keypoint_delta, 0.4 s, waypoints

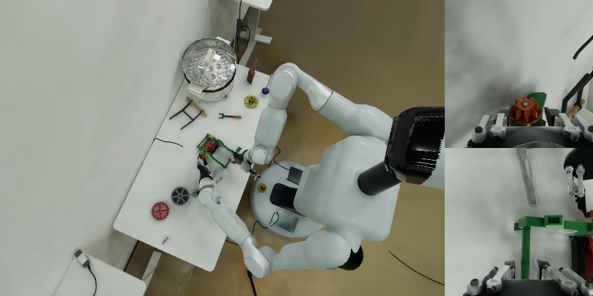R 40 1298 234, -47 88 4, -72 -40 57, 27. L -118 1294 254, -18 59 79, -52 -74 43, 46. Camera 1336, 0 97 23, 100 0 0

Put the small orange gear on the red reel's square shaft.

R515473498500501500500501500 L502485475503504498498497502
